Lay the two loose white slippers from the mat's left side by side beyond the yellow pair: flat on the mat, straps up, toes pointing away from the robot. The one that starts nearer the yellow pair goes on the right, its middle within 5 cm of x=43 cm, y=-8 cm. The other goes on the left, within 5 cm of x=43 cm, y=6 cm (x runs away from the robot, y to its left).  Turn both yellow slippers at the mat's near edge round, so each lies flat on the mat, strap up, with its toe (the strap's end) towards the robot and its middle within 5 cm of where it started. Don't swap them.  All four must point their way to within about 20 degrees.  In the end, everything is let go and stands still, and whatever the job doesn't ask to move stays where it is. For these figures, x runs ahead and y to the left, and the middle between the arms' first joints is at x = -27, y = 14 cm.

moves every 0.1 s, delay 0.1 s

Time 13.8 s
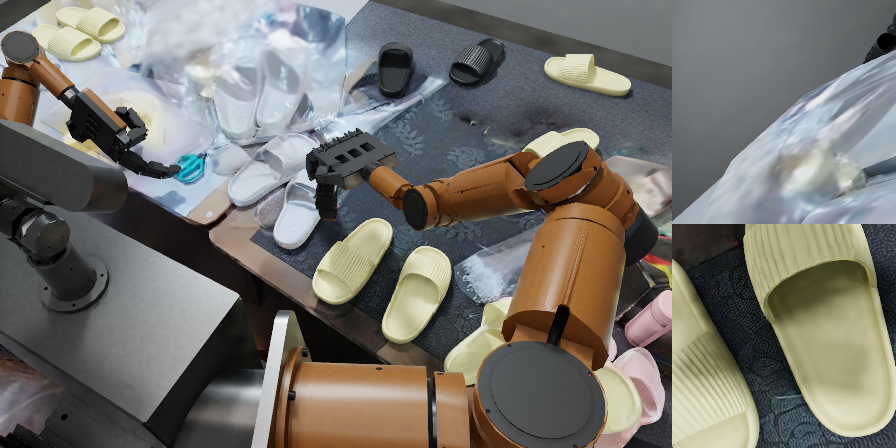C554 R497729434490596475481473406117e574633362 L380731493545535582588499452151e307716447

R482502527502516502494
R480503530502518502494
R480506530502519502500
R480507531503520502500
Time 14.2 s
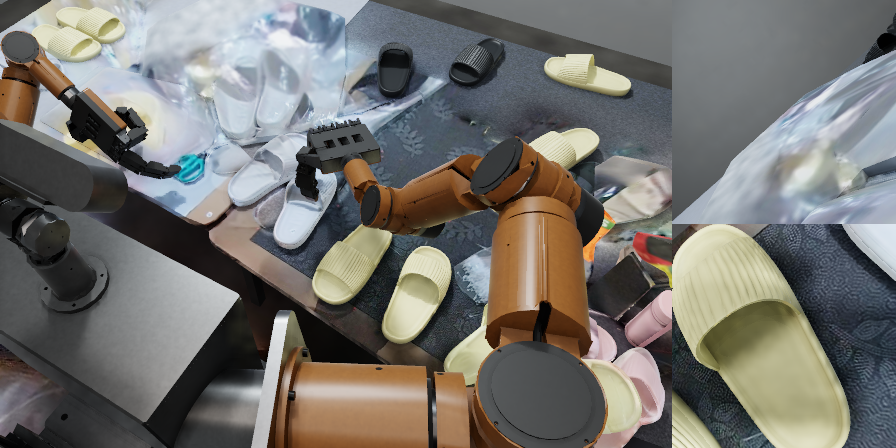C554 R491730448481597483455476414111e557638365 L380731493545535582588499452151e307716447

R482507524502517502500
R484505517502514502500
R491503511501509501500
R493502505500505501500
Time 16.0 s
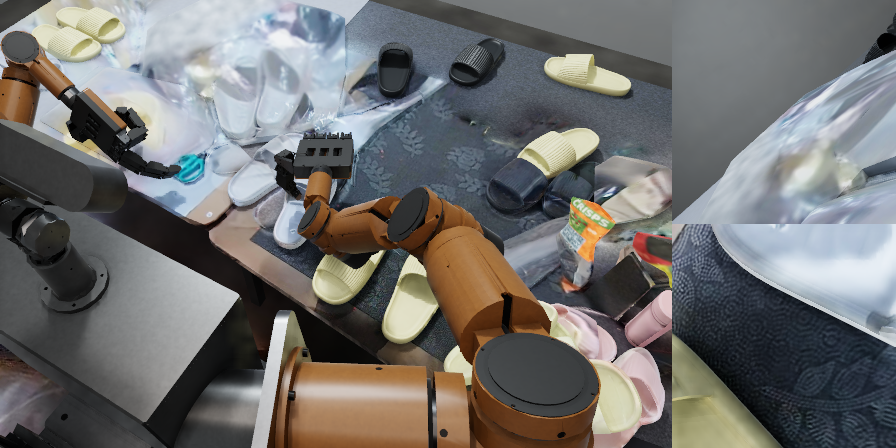C554 R484747458482598489435480426112e534661364 L380731493545535582588499452151e307716447

Re504505501
hold
hold
hold
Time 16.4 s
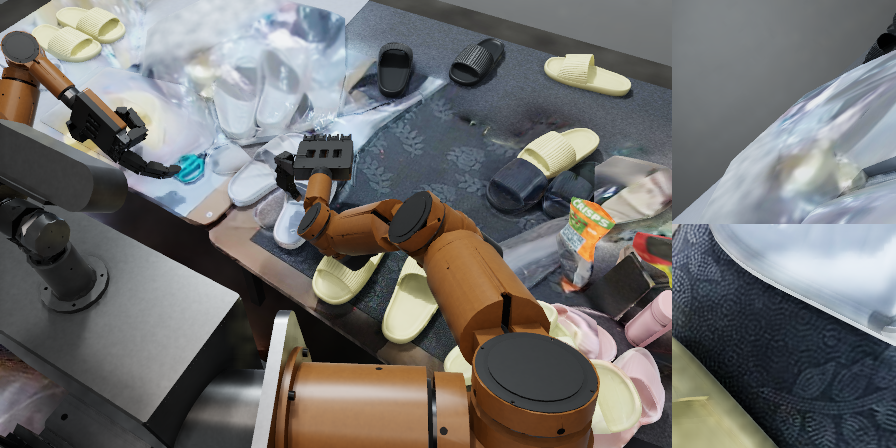C554 R484748458482598489435480426112e535663364 L380731493545535582588499452151e307716447

R501501503500500500472
R502503506500500500472
R502503506500500500474
R502502506500500500474
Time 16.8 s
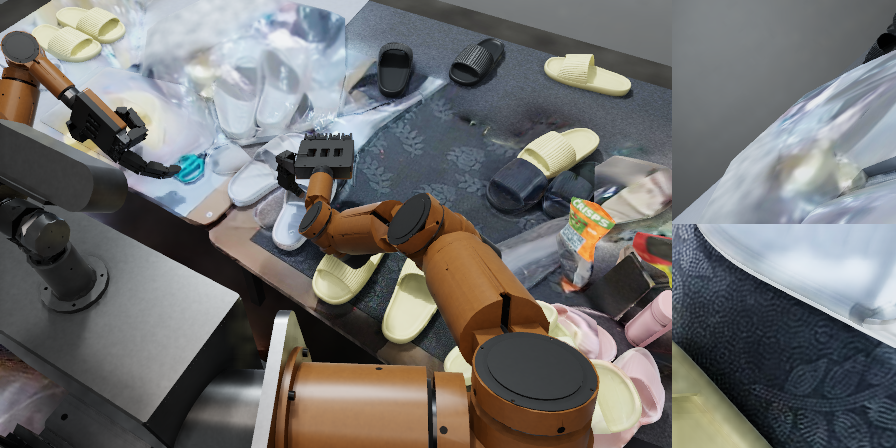C554 R485749460482598489435480426064e534664364 L380731493545535582588499452151e307716447

R501501504500500500495
hold
R507492501
R514485501
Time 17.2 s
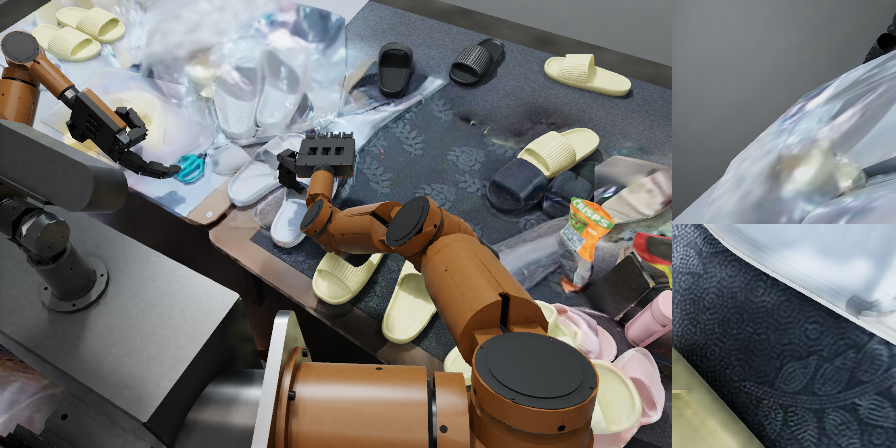C554 R486748461482598489435480426057e537662364 L380731493545535582588499452151e307716447

R533481503500501500500
R548479505500502500500e544476508
R557481507501503499500e546480505
R560486507500503500500
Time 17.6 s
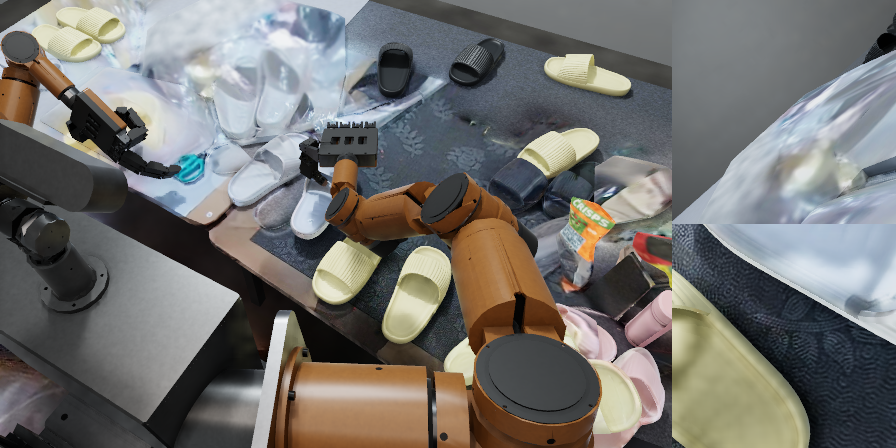C554 R505740462482598490434480428057e551653366 L380731493545535582588499452151e307716447

R561490508500503500500
R562492509501503500500
R562496508500503499500
R562499508500503499500
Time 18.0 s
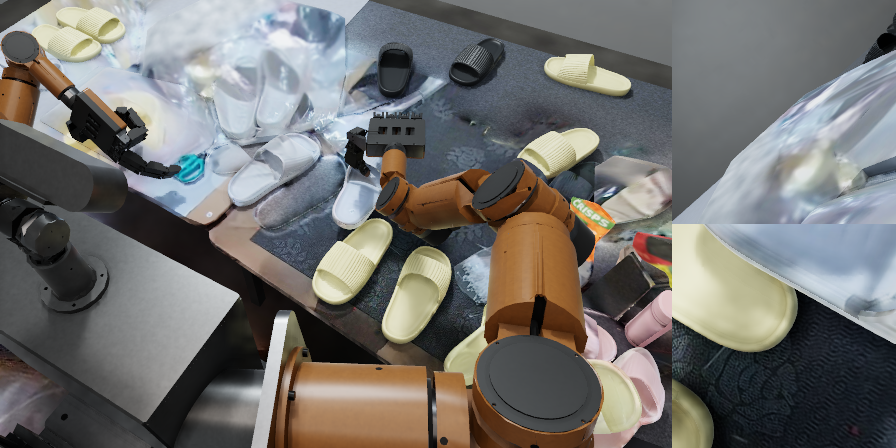C554 R531736466482598490431480431057e568648365 L380731493545535582588499452151e307716447

R561501508500503500500
R562504507500503500500
R560508506500503500500
R559511505500503499500
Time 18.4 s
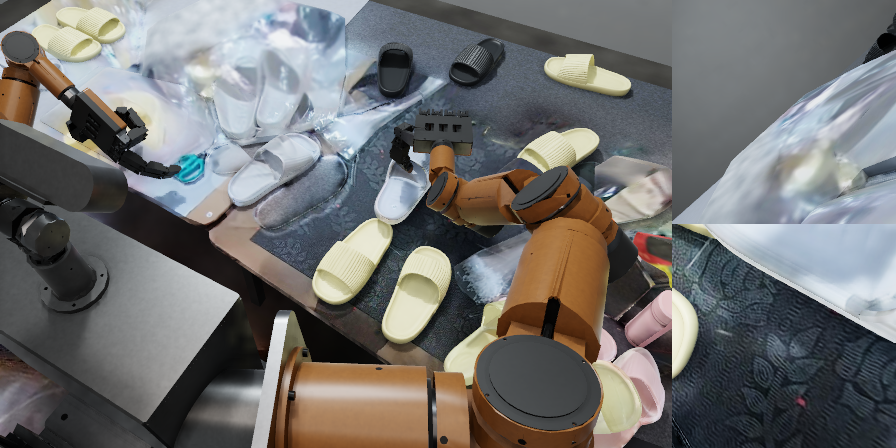C554 R557738469480598491428480433057e580648362 L380731493545535582588499452151e307716447

R549512503
R539514502500502500500
R525511501
R514508500
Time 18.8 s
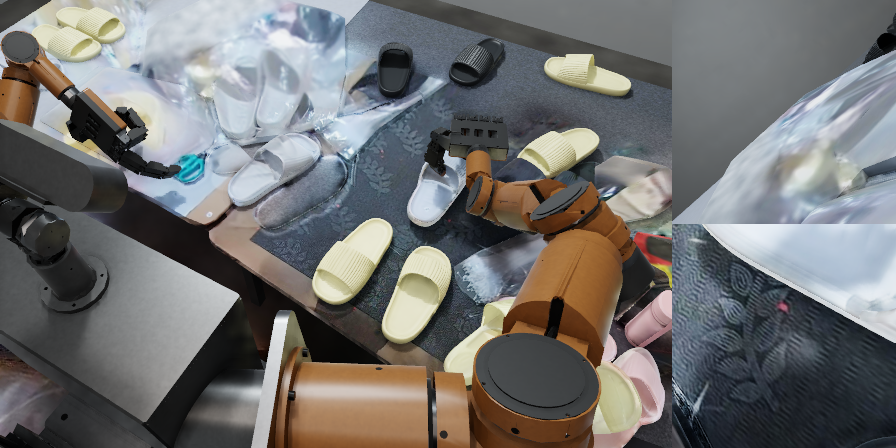C554 R574743470480598492426480435057e586652360 L380731493545535582588499452151e307716447

R507504501
hold
hold
hold
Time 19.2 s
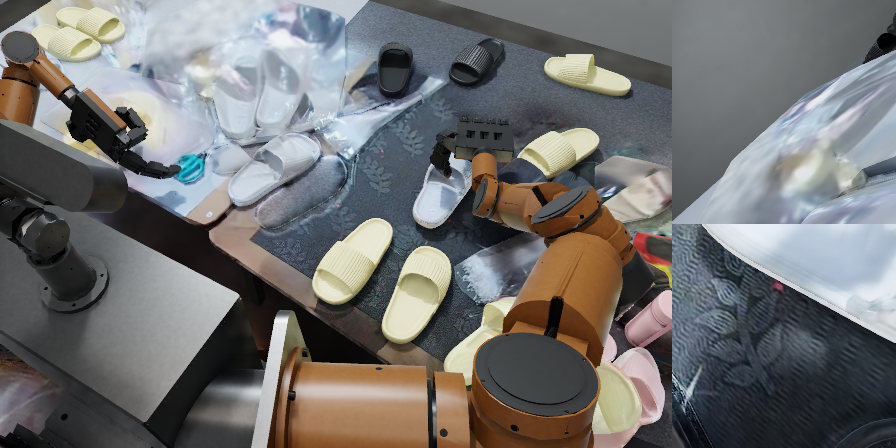C554 R576744470481598492426480435057e587654360 L380731493545535582588499452151e307716447

R499506500
R499513500
R500512499
R500509499
R498504497500500500528
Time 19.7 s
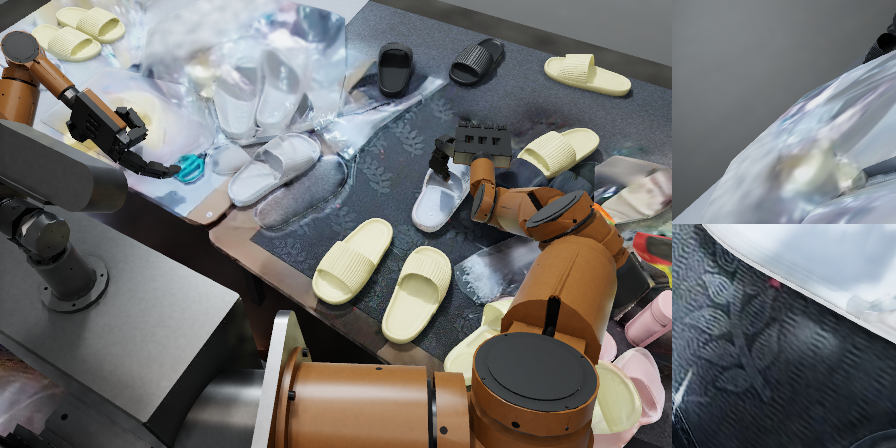C554 R576749470481598492426480435057e586656360 L380731493545535582588499452151e307716447

R497499495500500500528
R497497494500500500534
R497497494500500500526
R498499497500500500507
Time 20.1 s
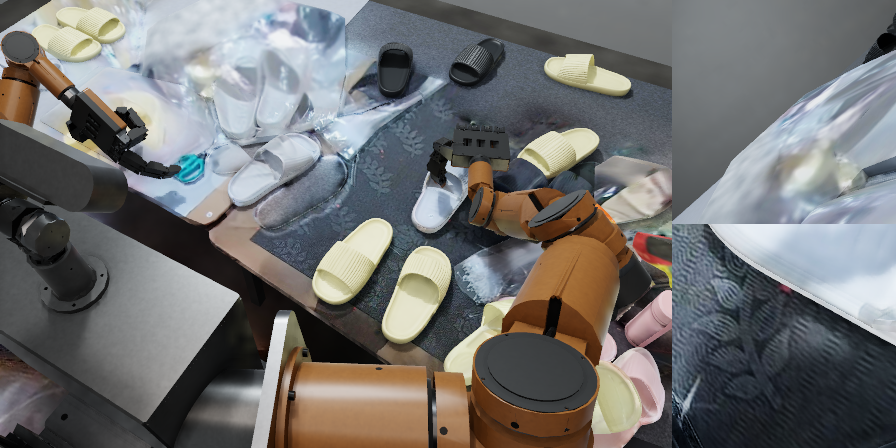C554 R574748467480598492426480435111e587655360 L380731493545535582588499452151e307716447

hold
hold
hold
R500492498500501499500 L505496502498498498500
R499484496499503499500 L510491503496497497500
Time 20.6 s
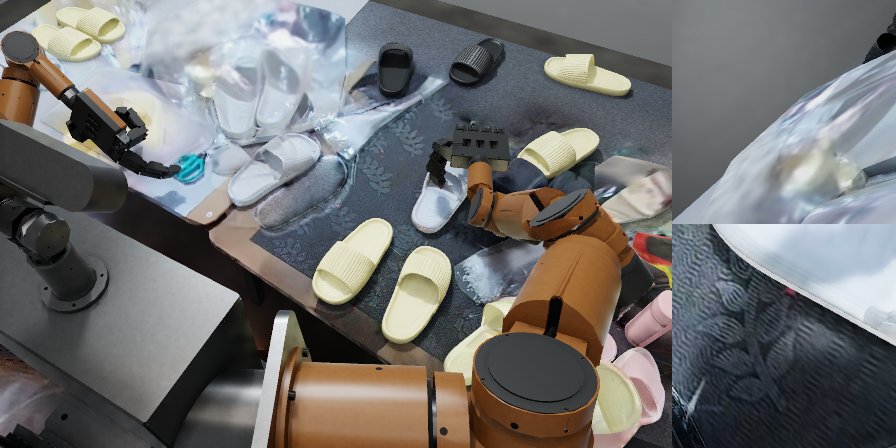C554 R574747467481598492426481436111e587653360 L381730493544536582589498454151e308716448

R494479489499508500500 L523482506491493494495e503494511
R491477483499513500500 L533474510486490491495e506493513
R488480476498517500500 L539471507483490490500
R485482472498519499500 L545468505481489490500
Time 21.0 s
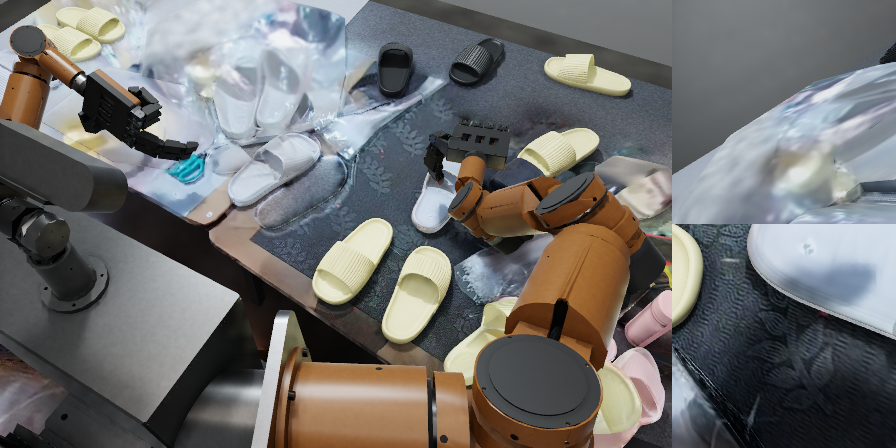C554 R572738459481598494414481453110e584645361 L394721496537548579593479470146e314715451

R481484467498521499500 L547471502480489491491
R479484462497523500500 L548474499479488493491
R477487460497523500500 L550480496478488495495
R478489459497523500500 L550486493478488497495
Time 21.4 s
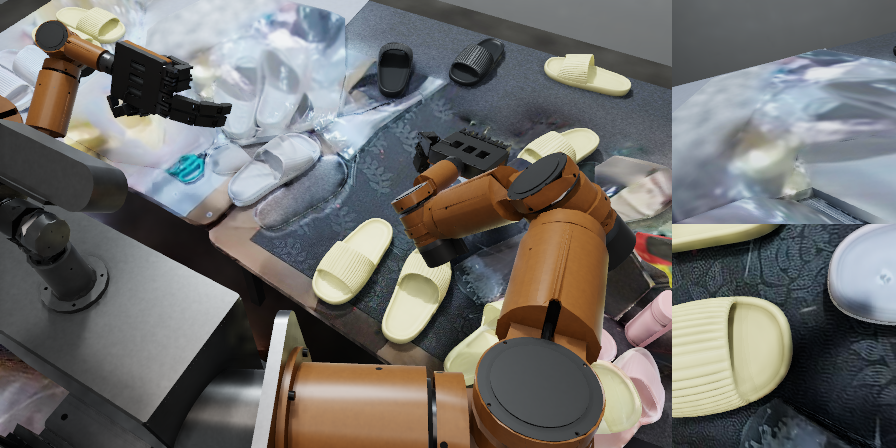C554 R565731443481598497403481487110e572641364 L415710496528570565593464498133e330716453

R477492457497523501507 L548496490479485499493
R477493456497524501507 L547504489480484501494
R478496455497523501507 L543513488481483502493
R478499455497523501505 L540518487482481502494
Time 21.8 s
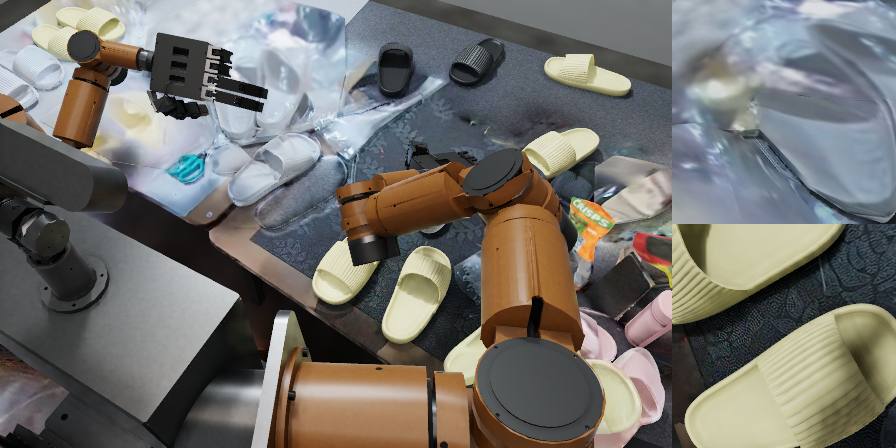C554 R557728423480598500405480525121e557643367 L435712492513589544589471534119e345720445

R479503454496523501507 L536522487482480502495
R478506453497523502505e466503499 L532525489482480502495
R480507456497523502500e467499497 L528524493481481502500
R482506461497522501500 L526521496480482502500
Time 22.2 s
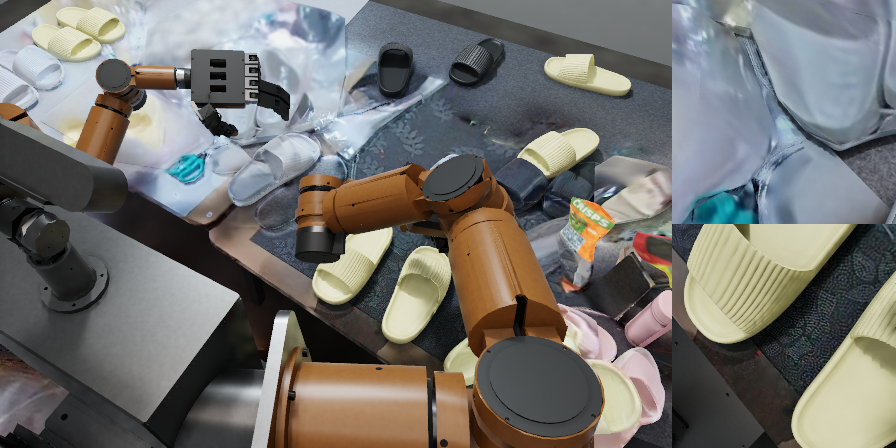C554 R548729402478598503422481559128e544646367 L450723488499599517574489567113e357723432

R485506468498518501500 L525516499479485502500
R488504475498514502500 L523511501478487501500
R493501484499510502500e485491496 L518506502482490501500
R496500491500506501500e484487495 L514502501485493501500e513491507
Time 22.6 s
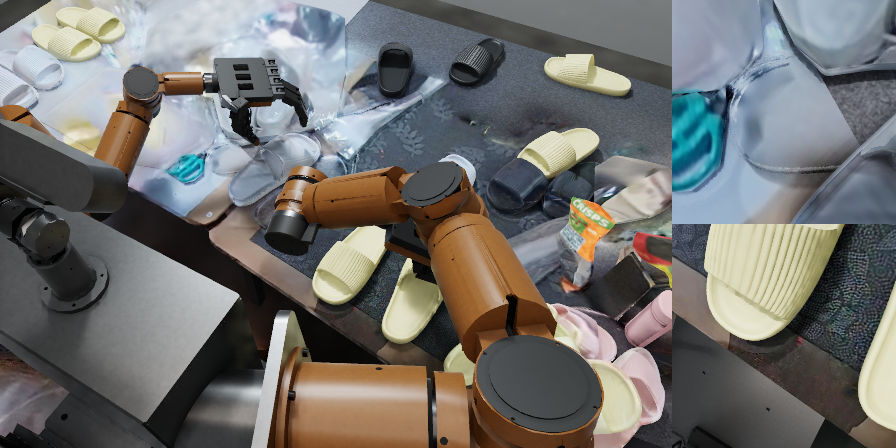C554 R543732390476597505438481576128e538647366 L459729488496599484558515580113e368720427

R499498499 L510500501490496500500e504495509
L505501502496498501500
L502501500
Re493496498
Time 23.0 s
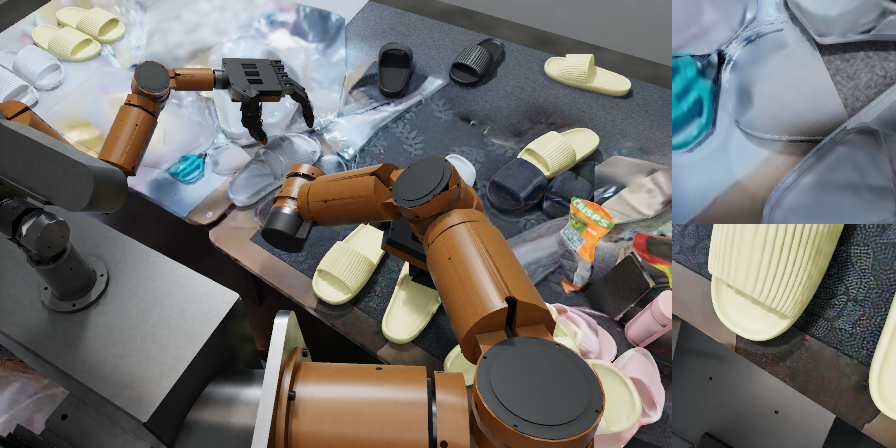C554 R543731390477597507440481578128e535644365 L462729488496596474554524581113e372718429

Re493496498
hold
hold
hold
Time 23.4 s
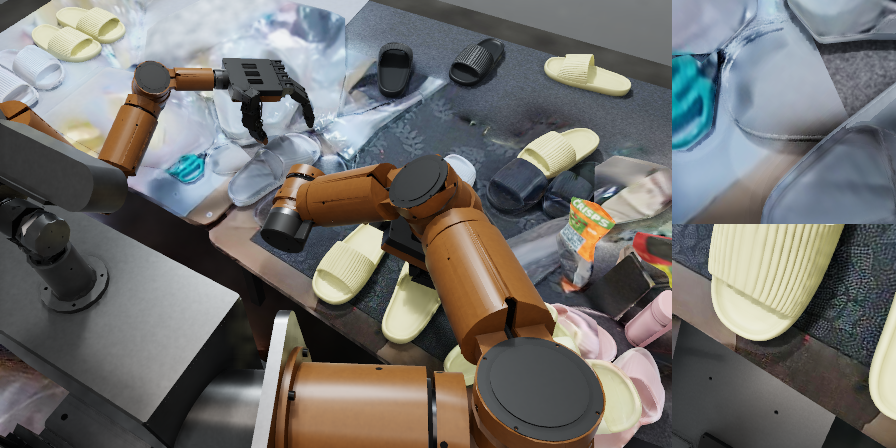C554 R543731390477597507440481577128e534643365 L462729488496596474554524581113e372718429

hold
hold
hold
hold
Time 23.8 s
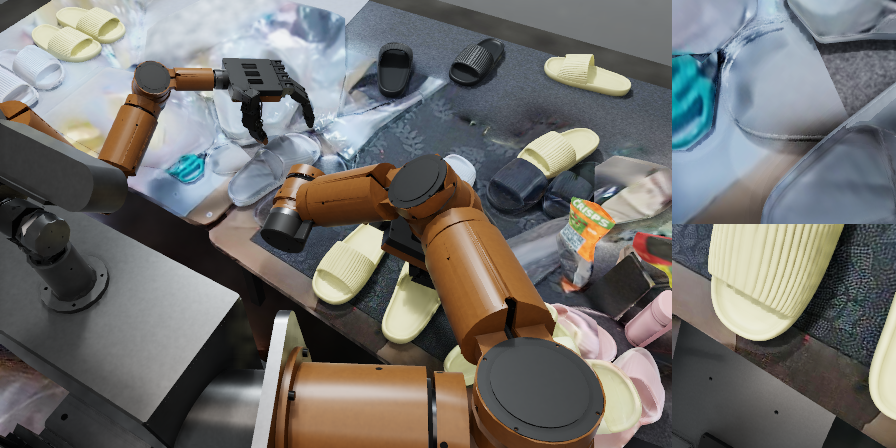C554 R543731390477597507440481578128e534644365 L462729488496596474554524581113e372718428

R500508500 L500509500502500501500
R500516500 L501518499504500502500
R500522499 L501526498503500502500
R500527499 L500531498503501502500e486508496
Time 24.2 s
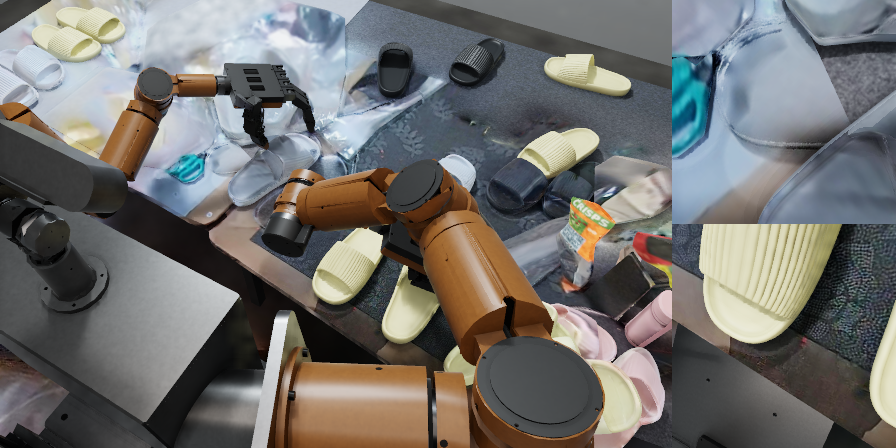C554 R543737390477597507440480577128e533648364 L462736488494597478554521582113e370719426

R500528500 L500525498e486507500
R500527500 L499518499
R500520499 L500509500
R500514499 L500502500
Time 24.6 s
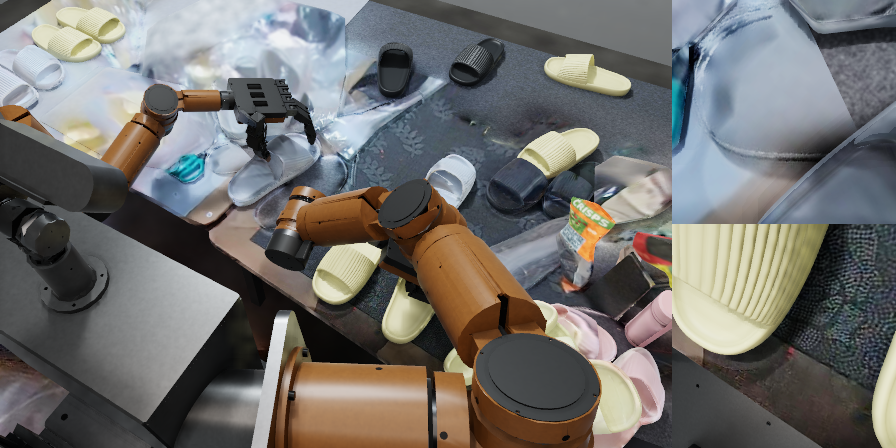C554 R543748390477597507440481578128e531656364 L462744488493598480554521581113e366721425

R500507499
Le496501503
Le496501503
hold
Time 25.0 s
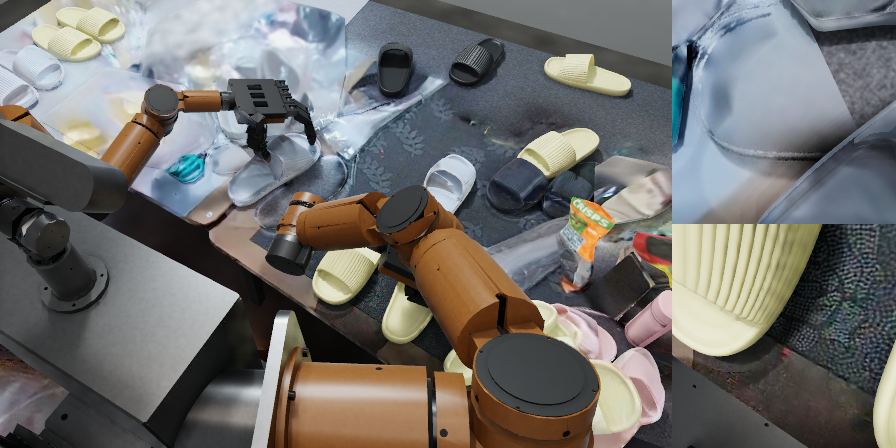C554 R543750390477597506440481578128e530658363 L462744488493598480554521581113e365722426

hold
hold
hold
R501500500499500500476 L503502502500500500471
R502500499499500500476 L505504505500500500471
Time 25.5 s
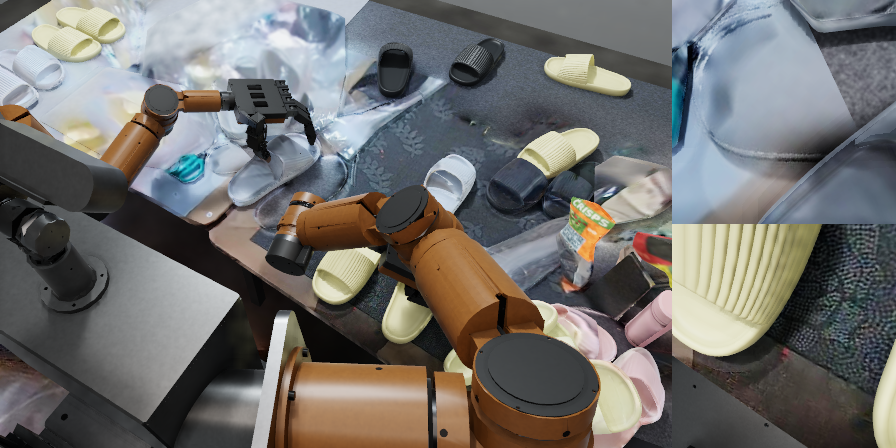C554 R543750390477597506440481578105e530658364 L463745488493598480554521582085e365721426

R502500499500500500475 L506504506500500500472
R502500499500500500475 L506504506500500500473
R501500499500500500494 L503501503
L500500500
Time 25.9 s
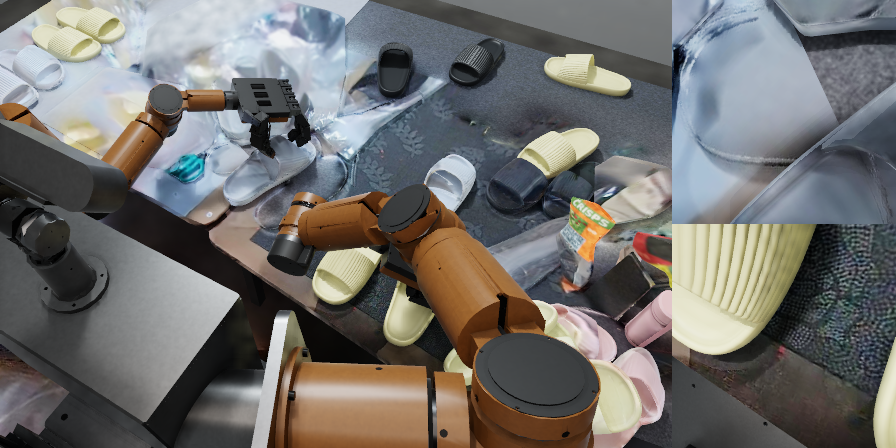C554 R544750389477597506440481578080e531658364 L465746490493598479554521581057e366721427

L500500500
L499507503
L498504501
L498497498
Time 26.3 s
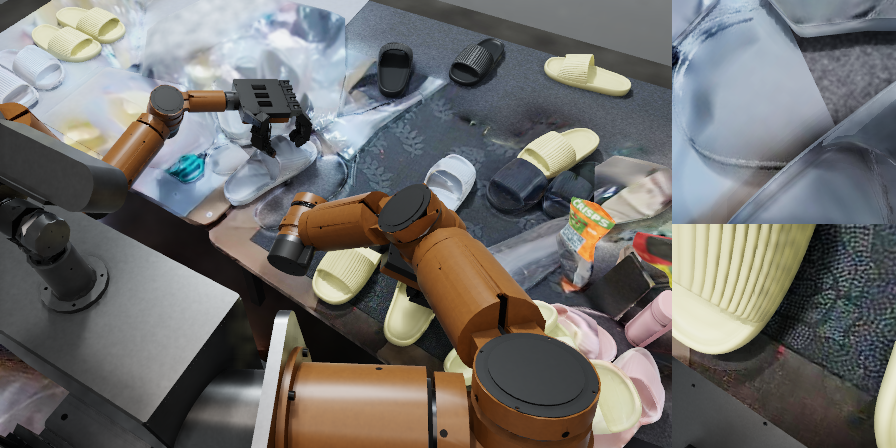C554 R544750389477597506440481578080e531658364 L464746490494598479554521581057e366721427

L498492497
L497499499
L498504501
L499502500
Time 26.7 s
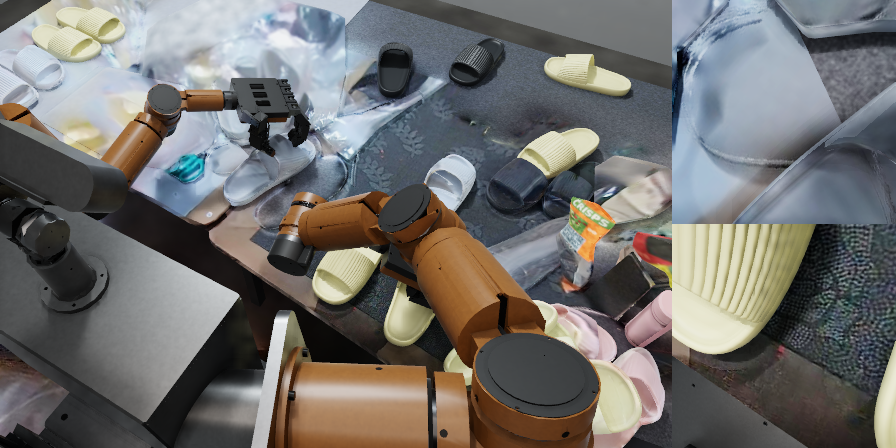C554 R544750389477597506440481578080e531658364 L463745489493598480554521581057e366721427

hold
hold
L498498499500500499510
L496496499501500498510
L492495498502499497534
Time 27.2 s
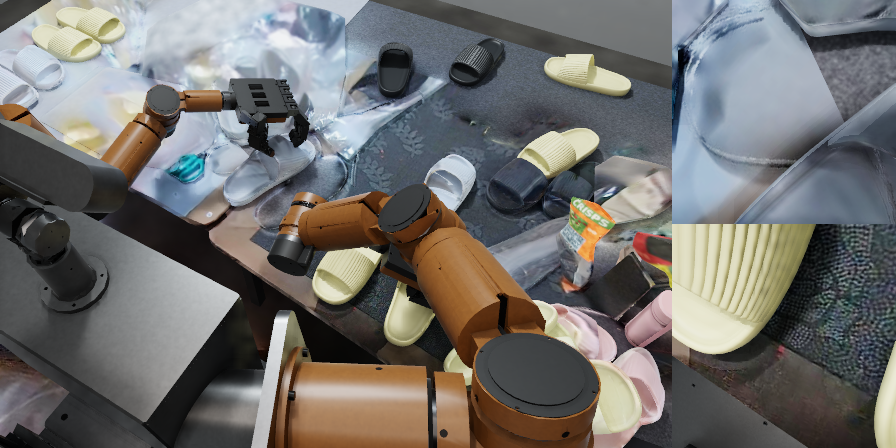C554 R544750389477597506440481578080e531658364 L463744489495598480555519582067e364722426

L489494496502499496531
L491503497502500497524
L494511498502500498515
L497511498
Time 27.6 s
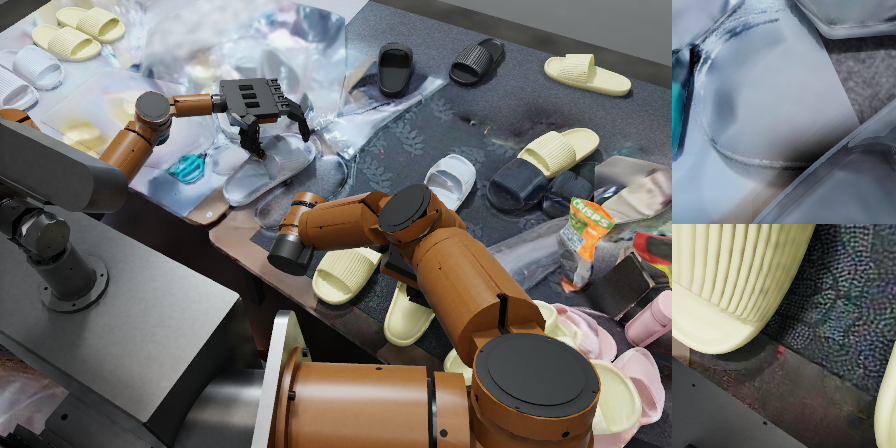C554 R544750389477597506440481578080e531658364 L459745488500599484555513583113e360724423

L500511499e492502502
L500506499e494501503
hold
hold
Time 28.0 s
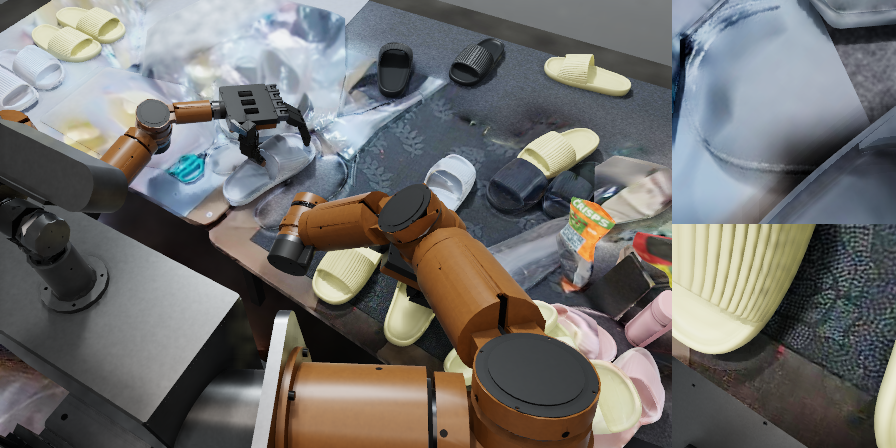C554 R544750389477597506440481578080e531658364 L459748488500599484555514583113e358725423

hold
R500492502500498500500 L503500503499500500474
R500484503500496500500 L506499505499500500474
R501481510501488500500 L507499505500499501473
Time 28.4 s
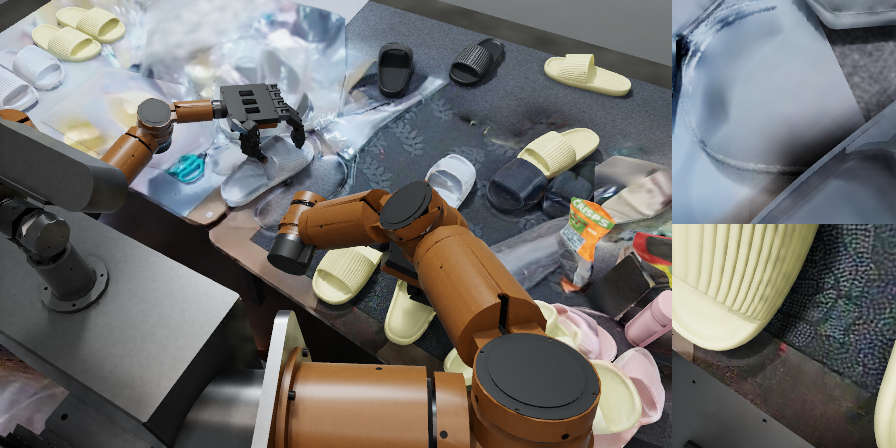C554 R543747390477597505437481576080e532654364 L460748489500599483555514582086e359725424

R502479518501481500500 L506499505500499501474
R504483521500477500500 L504499503500500500494
R505489522500475500500 L502499501
R507492522501476499500 L505493497
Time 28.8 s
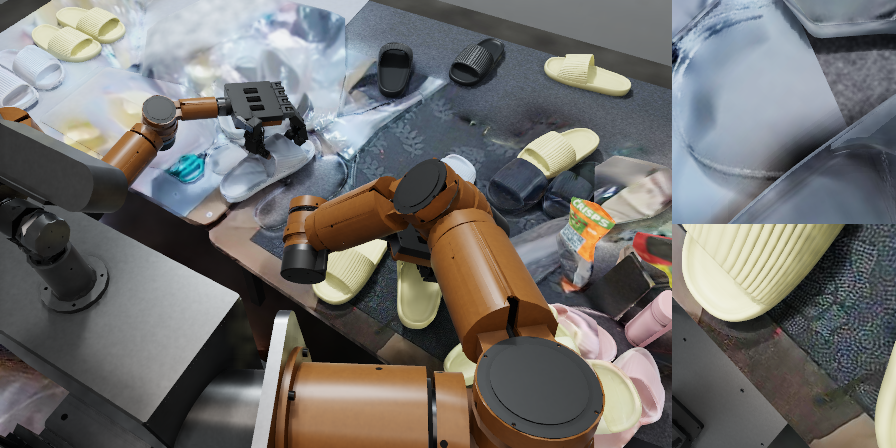C554 R544740399476597497415480549080e538644365 L462747490499599483554515583057e362723424

R508495522501475499500e526488503 L509487495
R509496522500475500500e531489502 L525484486501498500500
R510498521499476500500 L539482478501497500500
R512498521500475499500 L547485474500497499500e527489486
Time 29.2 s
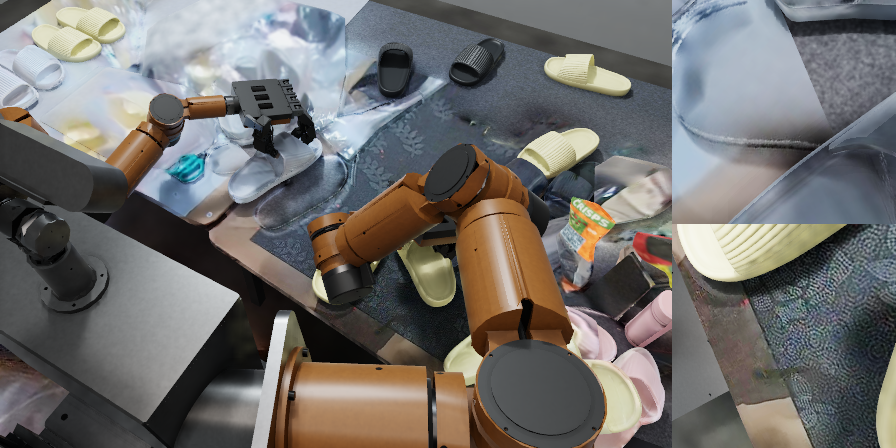C554 R547738409479597488403481513080e549637365 L472741484499599484551515584057e369721421

R512499521500475500500 L551490472500496499500e527487486
R513499520500475500500 L552496472500497500500
R515499519500475500500 L553499473500497500500
R516500517500476499500 L552500473500496500500
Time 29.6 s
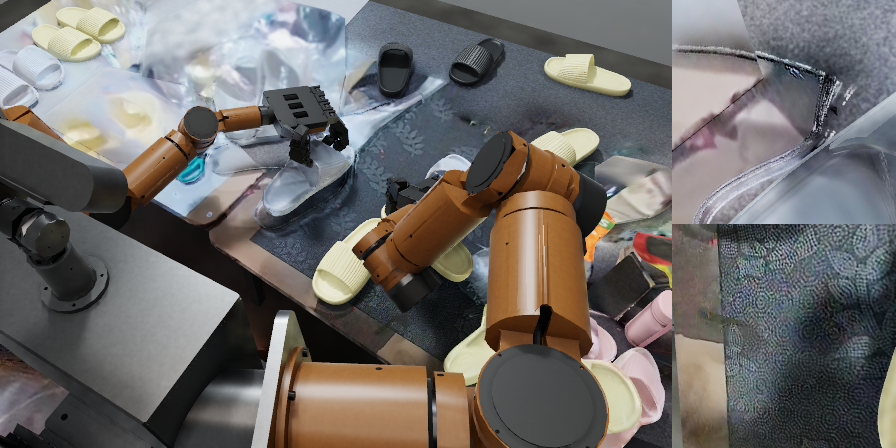C554 R552738418485597481406480472080e562630363 L495740473500599484546514588057e381713414

R516500517501476499500 L551502474499497499500
R515500514500476500500 L542504478499498499500e519480506
R516500512500477499500 L533505482500498500500
R515500508500479499500 L520505489
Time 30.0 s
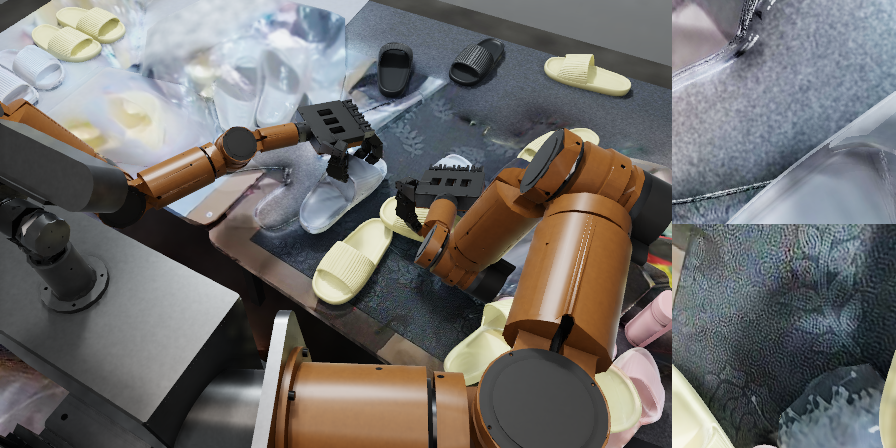C554 R557739425494597477424481439080e577626358 L513742464502599483541515590057e391705413

R513500504500480500500 L511504492
R510499501500480500500 L505503497
R509499497500481499500
R506499492501482499500
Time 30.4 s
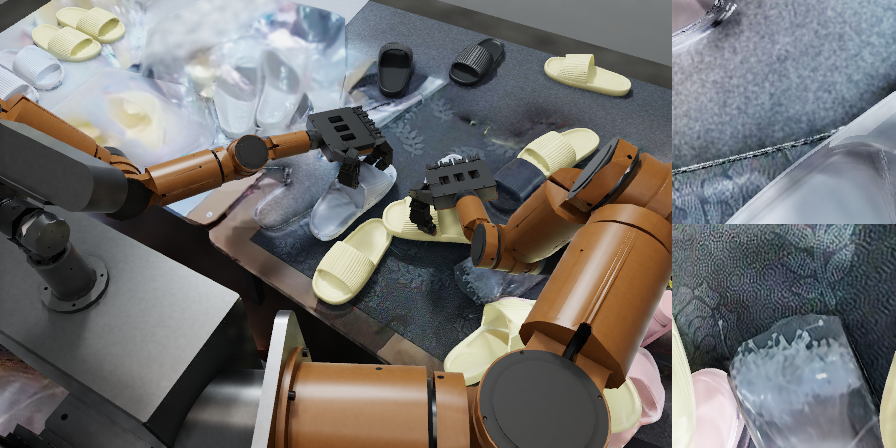C554 R560739425501597476447480418080e590623352 L516743462502599483542515590057e393702414

R503499488501482499500e523500486
R500499481500481499500e521498486
R497498477500480500500
R493497472500478500500
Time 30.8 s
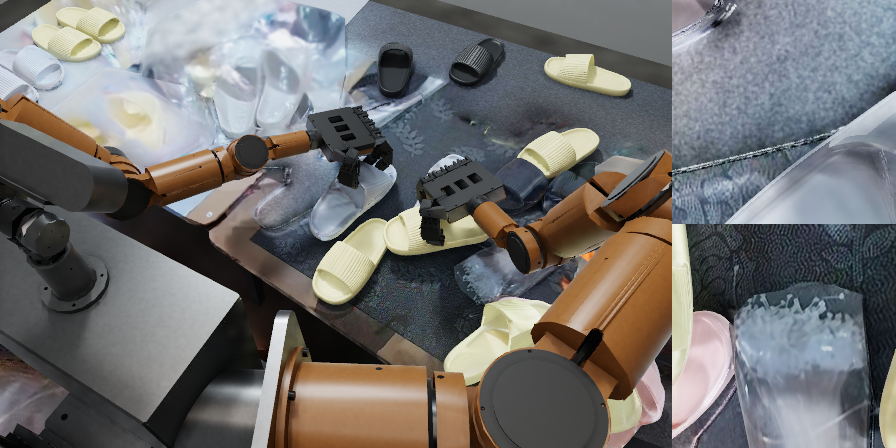C554 R559738416508597478475480405080e598622346 L516743462502599483542515590057e393702414

R490497466500477499500
R487498465501477499500
R486498465501476500500
R486498465500476500500
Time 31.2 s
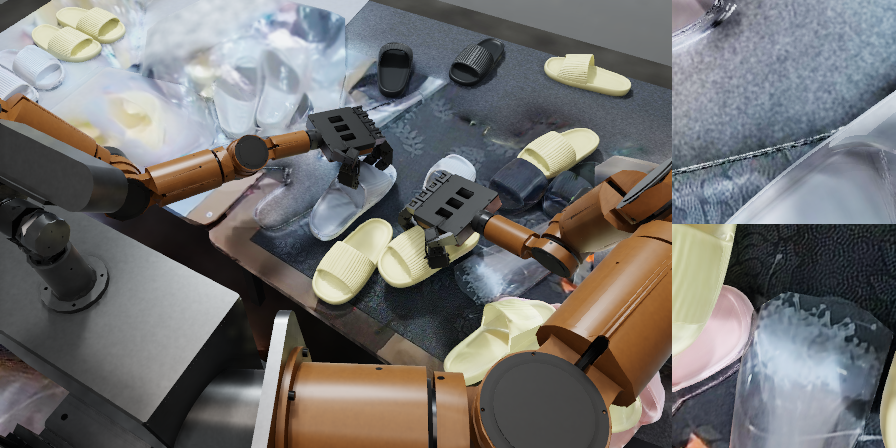C554 R553737400516597483511481402080e599620344 L516743462502599483542515590057e393702414

R486498467500477499500
R488498474500481499500
R490498479500484500500
R493499486500489500500
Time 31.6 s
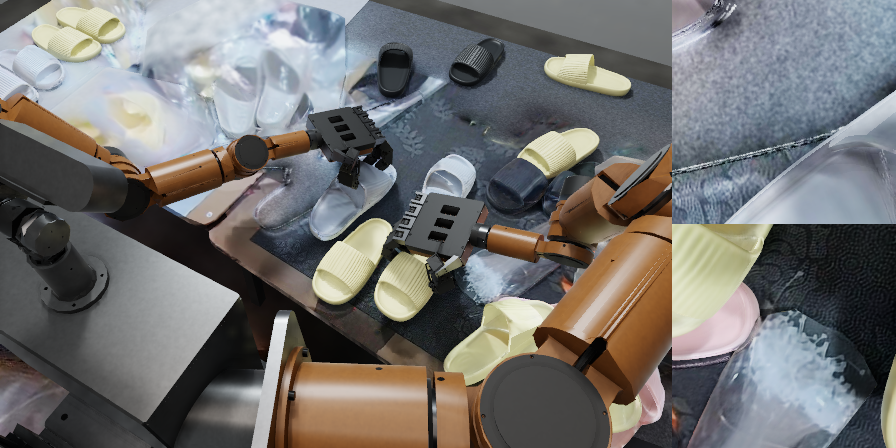C554 R547736388521597489541481411080e596619345 L516743462502599483542515590057e393702414

R496500493500494500500
R498500496
hold
hold
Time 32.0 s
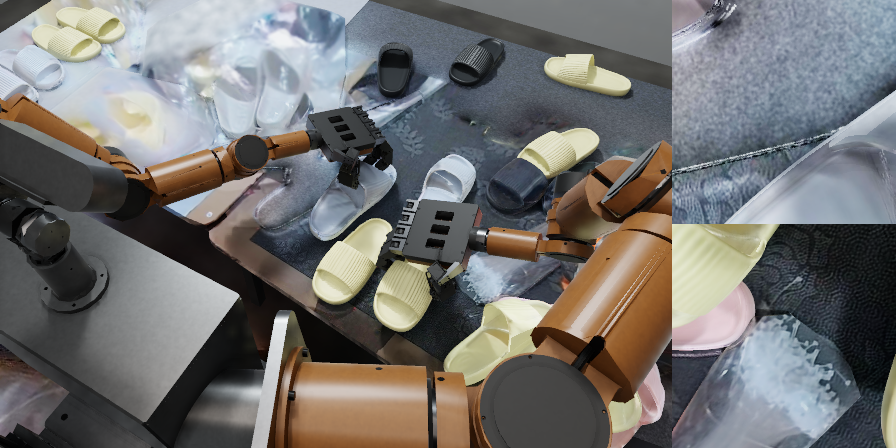C554 R546736386521597490545481413080e595620347 L516743462502599483542515590057e393703415

hold
R500509500 L500506500
R500518500 L500513500
R500525500 L499512500
R500530500 L499508500
